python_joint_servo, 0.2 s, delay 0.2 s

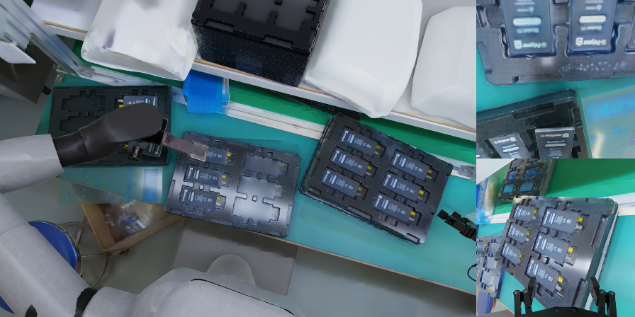R joints -5 97 -41 -75 102 20 57, 342 -469 122, 47 63 -62, 17 -75 -64, 71. L joints -70 64 97 -111 20 56 -79, 322 335 54, -2 30 -95, -100 -4 1, 42. Camera 184 22 998, 18 5 -98, 27 -96 0
right.servo_j([-0.095, 1.692, -0.718, -1.302, 1.772, 0.345, 0.993])
right.gripper.move(0.071)
left.servo_j([-1.216, 1.109, 1.699, -1.936, 0.346, 0.970, -1.387])
left.gripper.move(0.042)

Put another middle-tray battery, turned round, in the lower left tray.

left.servo_j([-1.283, 1.070, 1.792, -1.832, 0.272, 1.159, -1.390])
left.gripper.move(0.030)
